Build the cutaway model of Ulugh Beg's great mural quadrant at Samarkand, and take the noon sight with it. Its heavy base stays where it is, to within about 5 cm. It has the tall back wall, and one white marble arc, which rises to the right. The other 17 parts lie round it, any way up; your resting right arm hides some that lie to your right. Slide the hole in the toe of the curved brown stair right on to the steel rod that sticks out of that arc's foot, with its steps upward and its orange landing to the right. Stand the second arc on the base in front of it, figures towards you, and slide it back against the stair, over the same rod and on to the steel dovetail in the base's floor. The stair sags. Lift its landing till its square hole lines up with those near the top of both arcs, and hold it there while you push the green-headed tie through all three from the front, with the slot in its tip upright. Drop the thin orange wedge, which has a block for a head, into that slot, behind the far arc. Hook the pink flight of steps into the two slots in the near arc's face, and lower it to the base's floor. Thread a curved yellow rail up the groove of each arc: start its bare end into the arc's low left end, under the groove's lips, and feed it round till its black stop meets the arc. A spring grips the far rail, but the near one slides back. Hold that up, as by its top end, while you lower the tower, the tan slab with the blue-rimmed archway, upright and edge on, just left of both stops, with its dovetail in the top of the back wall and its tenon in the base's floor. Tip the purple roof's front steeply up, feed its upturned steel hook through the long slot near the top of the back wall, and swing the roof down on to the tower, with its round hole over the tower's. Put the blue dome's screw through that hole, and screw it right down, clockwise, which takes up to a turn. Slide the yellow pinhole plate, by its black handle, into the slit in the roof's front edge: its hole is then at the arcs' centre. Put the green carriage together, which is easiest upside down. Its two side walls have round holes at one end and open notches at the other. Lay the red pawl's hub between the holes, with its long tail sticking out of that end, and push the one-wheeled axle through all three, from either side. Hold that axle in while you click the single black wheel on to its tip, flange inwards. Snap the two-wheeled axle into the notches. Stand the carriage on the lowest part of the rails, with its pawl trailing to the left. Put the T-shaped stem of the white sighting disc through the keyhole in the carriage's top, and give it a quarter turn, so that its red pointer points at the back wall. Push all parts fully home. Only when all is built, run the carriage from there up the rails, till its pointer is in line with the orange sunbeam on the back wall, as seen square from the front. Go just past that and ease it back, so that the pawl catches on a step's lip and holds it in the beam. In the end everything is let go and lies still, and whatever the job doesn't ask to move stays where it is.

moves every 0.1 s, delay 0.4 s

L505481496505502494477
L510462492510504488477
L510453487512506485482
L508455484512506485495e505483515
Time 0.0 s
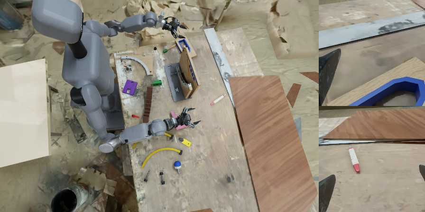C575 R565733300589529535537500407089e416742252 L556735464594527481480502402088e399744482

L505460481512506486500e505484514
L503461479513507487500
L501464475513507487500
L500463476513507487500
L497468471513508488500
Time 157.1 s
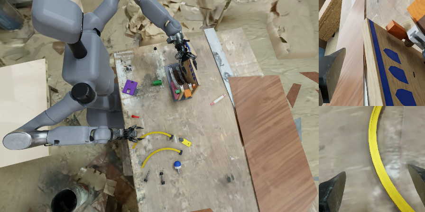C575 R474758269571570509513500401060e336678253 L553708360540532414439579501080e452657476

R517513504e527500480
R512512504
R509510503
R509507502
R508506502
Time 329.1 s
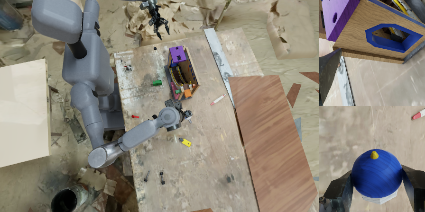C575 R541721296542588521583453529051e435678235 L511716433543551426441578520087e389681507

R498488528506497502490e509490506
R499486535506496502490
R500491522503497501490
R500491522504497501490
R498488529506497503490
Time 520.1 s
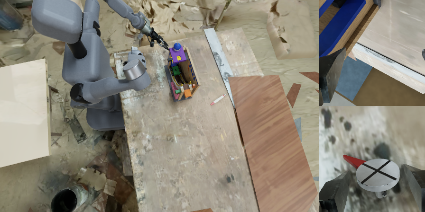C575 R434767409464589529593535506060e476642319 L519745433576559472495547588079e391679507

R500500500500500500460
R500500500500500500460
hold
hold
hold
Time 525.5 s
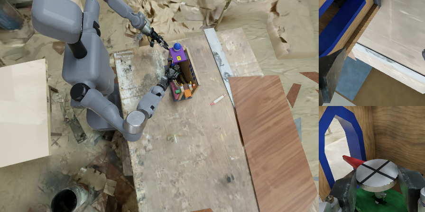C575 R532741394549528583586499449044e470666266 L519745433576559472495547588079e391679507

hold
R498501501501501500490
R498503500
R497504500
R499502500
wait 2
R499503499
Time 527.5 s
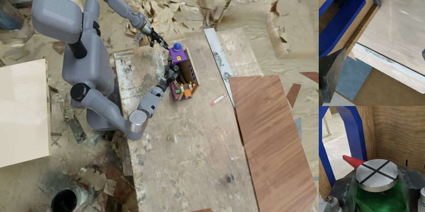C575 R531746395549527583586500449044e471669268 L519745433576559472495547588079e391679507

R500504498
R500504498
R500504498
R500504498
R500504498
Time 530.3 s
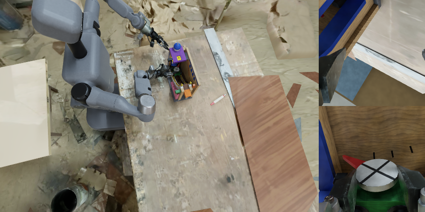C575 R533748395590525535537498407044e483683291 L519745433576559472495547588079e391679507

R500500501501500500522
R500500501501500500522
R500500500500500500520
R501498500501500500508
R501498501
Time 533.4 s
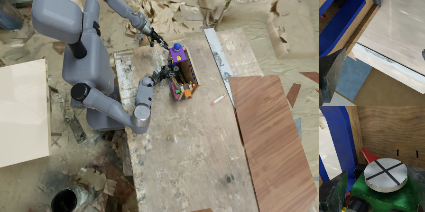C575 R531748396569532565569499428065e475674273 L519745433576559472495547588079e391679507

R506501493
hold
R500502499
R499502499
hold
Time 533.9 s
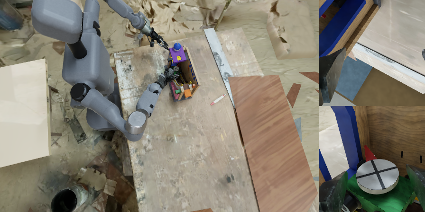C575 R532747394555536576581499442065e471670266 L519745433576559472495547588079e391679507

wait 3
R500501499500501500460
R501501500500501500460
R500501500500500500460
R499501501500500500460
R500501501500500500460
R500501501500500500460
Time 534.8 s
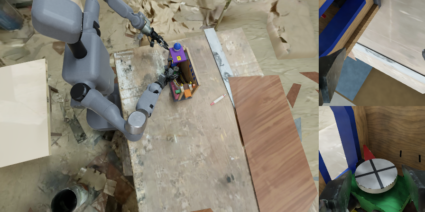C575 R532747394555536575581499441044e470670266 L519745433576559472495547588079e391679507

hold
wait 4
R500501500500508500490
R500501499501516500490
R498502500501519500490
R498502501500519500490
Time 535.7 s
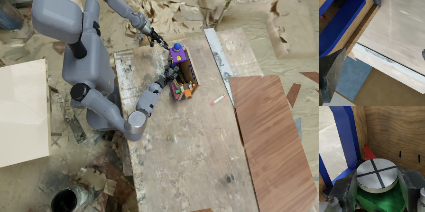C575 R532747394555536575581499441044e472670268 L519745433576559472495547588079e391679507

R498503501500519500490
R498503501500519500490
R498503501500511501490
R498503502500503501490
R500502500
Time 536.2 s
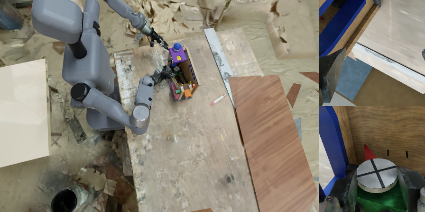C575 R533747394577534553558498418044e476674276 L519745433576559472495547588079e391679507

R500502500
R500502499
R500502499
R499502499
R499502499
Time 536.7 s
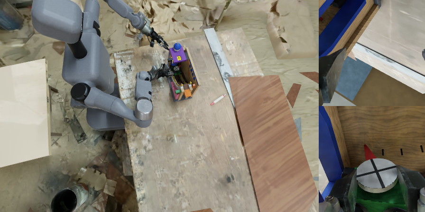C575 R533747395582534546549498413044e480676283 L519745433576559472495547588079e391679507

R500502499
R500502499
R499502499
R499502499
R500502499
R500502499
R499502499
R499502499
R500502499
R500502499
R500502499
R499502499
R499502499
R500502499
R500502499
R499502499
R499502499
R500502499500500500521
R500502499500500500521
R500502499500500501519
R500499500500500500508
R501498500
R501497500
R501498500
R501498500
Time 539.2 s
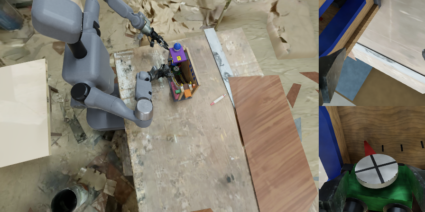C575 R532749395582535546549499413063e480676283 L519745433576559472495547588079e391679507

R501498500
R501498500
R501498500
R501498500
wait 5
R500500500500494500500
R499499501500488500500
R502501495500486501500
R502500495500486501500
R504500494499486500500
R503500495499486500500
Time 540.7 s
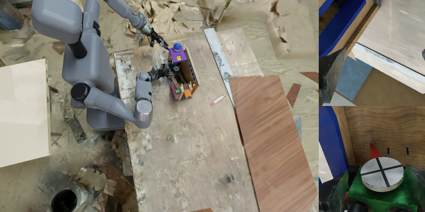C575 R532748396577534553557499418064e478675280 L519745433576559472495547588079e391679507

R504501494499487500500
R504501495499487500500
R504501496500492500500
R505500495
R500501498
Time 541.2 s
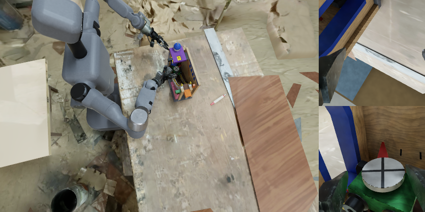C575 R531748395559535572577499437064e472671269 L519745433576559472495547588079e391679507

R499502499
R499502500
hold
R499502500
R498502500
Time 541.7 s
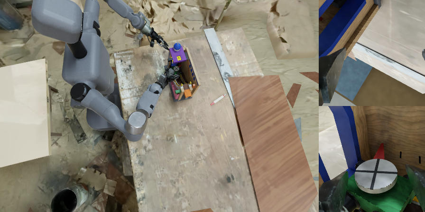C575 R532748394554535576582499442064e470670266 L519745433576559472495547588079e391679507

R498502500
R499501500
hold
R498501500
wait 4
R500501499499500500460
R500501499499500500460
R500500500500500500460
R500500500500500500460
R500500500500500500460
R500500500500500500460
hold
hold
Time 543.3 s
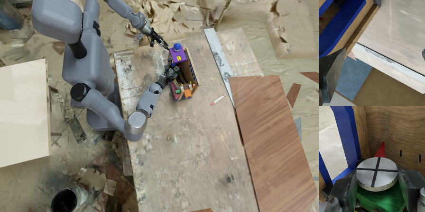C575 R532748394554536576582499442044e470670266 L519745433576559472495547588079e391679507

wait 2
R500500500500507500490
R501500500500513500490
R499501502500515500490
R499501502501515500490
R499501502501515500490
R499501502500515500490
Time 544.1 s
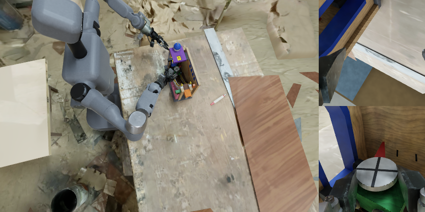C575 R533748394561536571576499435044e472671268 L519745433576559472495547588079e391679507

R499501502500515500490
R499502502500515500490
R499502502500509500490
R499501503
hold
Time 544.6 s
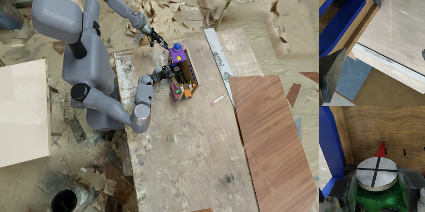C575 R533748394579535551555498416044e477675278 L519745433576559472495547588079e391679507

hold
R500501500500500500514
R500501500500500500511
R500501500500500500510
hold
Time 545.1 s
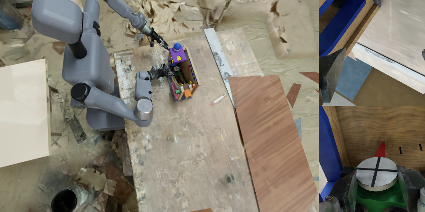C575 R533748395582535545548498412044e480677284 L519745433576559472495547588079e391679507

hold
hold
hold
hold
hold
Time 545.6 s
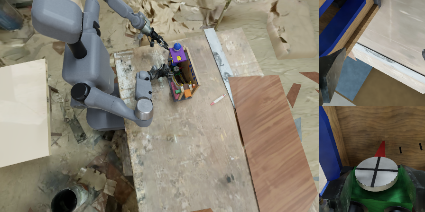C575 R533748395583535545548498412054e480677284 L519745433576559472495547588079e391679507

hold
hold
R500500500500500500460
R500500500500500500460
R500500500500500500460
R500500500500500500460
R500500500500500500460
R500500500500500500460
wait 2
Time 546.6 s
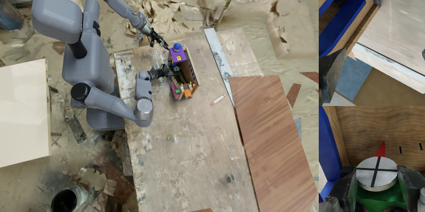C575 R533748395583535545548498412044e480676284 L519745433576559472495547588079e391679507

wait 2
R502500493495500499490
R504499487489500498490
R505498482486500497490
R505497481486500497490
R505496481486501496490
R505495481486501496490
R504494482486500497490
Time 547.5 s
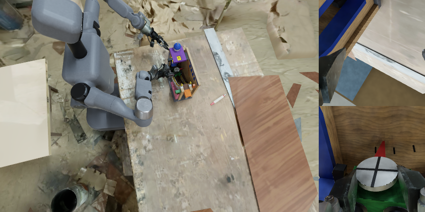C575 R534748391583538541549487414044e480673284 L519745433576559472495547588079e391679507

R504493482486500497490
R504492483486500496490
R504492483486500496490
R504491484487500497490
R504490484487501497490
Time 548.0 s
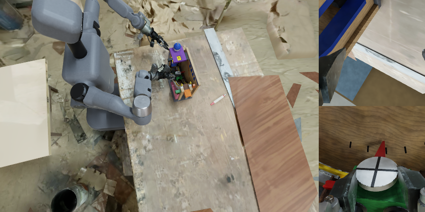C575 R536746383586541531547464420044e479664285 L519745433576559472495547588079e391679507

R504488484486501496490
R504488485486500496490
R504487485486500496490
R504486485486500496490
R504485487486500497490e494476512
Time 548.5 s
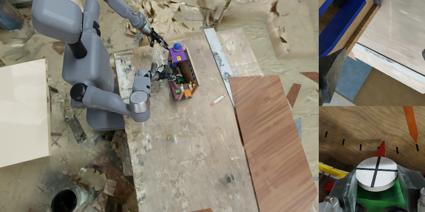C575 R537743376588542521544443431044e477656288 L519745433576559472495547588079e391679507

R504485487486501497490e493476513
R503489492492500497490
R502495497498500498490
R500498498
R500498498
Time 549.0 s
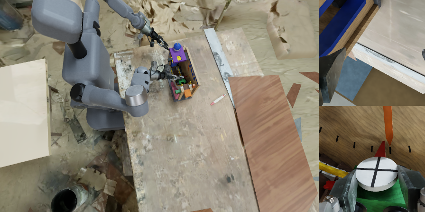C575 R539737370590542511541426447044e476648292 L519745433576559472495547588079e391679507

R500499499
R501498499
R501498499
R501498499
R501498499
R501498499
R501498499
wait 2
R500501500
R499503501502500501490
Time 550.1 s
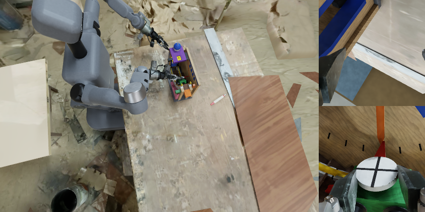C575 R539737369591541510540424448044e475645293 L519745433576559472495547588079e391679507

R499504503503500501490
R499505503503500501490
R498505504503500501490
R498505503503500501490
R499504502
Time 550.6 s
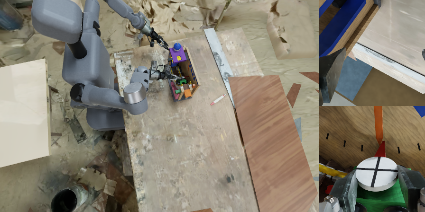C575 R539737369591540511540425447044e475646293 L519745433576559472495547588079e391679507

R499502501
R499502501
R499502501
R499502501
hold
